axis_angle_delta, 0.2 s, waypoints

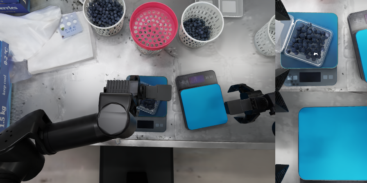R 340 -392 64, -1 5 -100, 98 20 0, 103. L 359 15 121, 0 -14 -99, -100 2 0, 98. Camera 297 23 878, 11 -1 -99, 2 -100 2

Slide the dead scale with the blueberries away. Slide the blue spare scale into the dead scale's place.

right position: 0.0 0.0 0.1; rotation: 0.29 -0.34 -0.90 0.1
left position: 0.4 -4.4 -0.9; rotation: -0.36 -0.04 0.93 0.2; gripper: 9.8
